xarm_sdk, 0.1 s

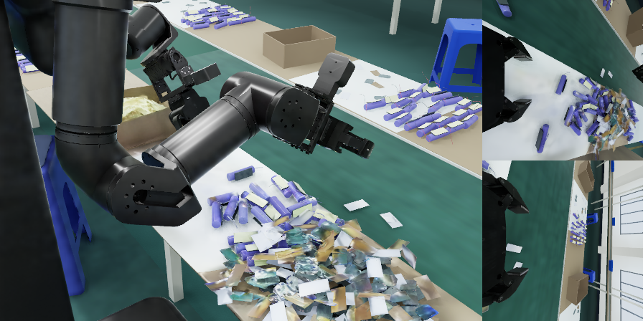R 465 -220 135, 80 14 -58, 17 -99 -1, 107. L 321 76 38, 19 -53 -82, -94 -33 -1, 83. Camera -246 -875 655, 49 71 -51, 82 -57 0
right.set_servo_cartesian([464.8, -220.1, 135.2, -179.4, -54.7, 9.0])
right.set_gripper_position(850)
left.set_servo_cartesian([321.1, 76.3, 37.5, -179.4, -34.6, -71.1])
left.set_gripper_position(656)

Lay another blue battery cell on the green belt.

left.set_servo_cartesian([294.7, 62.1, 35.2, -180.4, -36.4, -72.8])
left.set_gripper_position(660)
